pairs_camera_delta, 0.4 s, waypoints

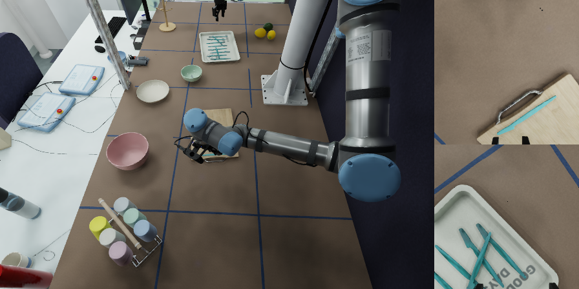R 21 -934 1678, 5 55 83, 61 -68 41, 70. L -18 29 1002, 16 35 92, -82 -47 32, 27. Camera 994, 0 -57 -82

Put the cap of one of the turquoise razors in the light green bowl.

R: position x=+13 y=+127 z=-30 rotation rx=-0.2 ry=+10.1 rz=+20.1 grip=+1 | L: position x=+2 y=-79 z=+91 rotation rx=+5.0 ry=-16.8 rz=-28.0 grip=+1
